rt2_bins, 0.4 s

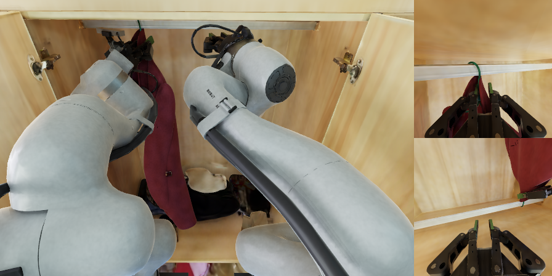R 405 -33 1022, 95 30 3, -30 95 0, 32. L 505 203 991, 87 -38 32, -40 -92 1, 28. Camera -310 0 1172, 81 0 -59, 0 -100 1

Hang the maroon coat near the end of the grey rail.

0 128 128 128 128 128 128 164 127 120 128 127 126 122 177
